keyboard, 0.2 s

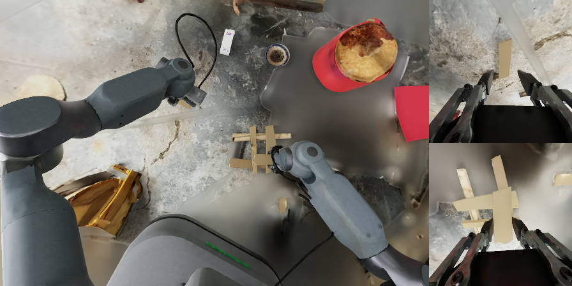R 204 925 -15, -9 100 -2, 0 -2 -100, 39. L -142 935 230, -15 99 9, -49 0 -87, 52. Camera 1011, 0 100 5, 100 0 0

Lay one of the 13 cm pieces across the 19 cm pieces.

R> a4 f14 w6 x39 L> a4 f29 w2
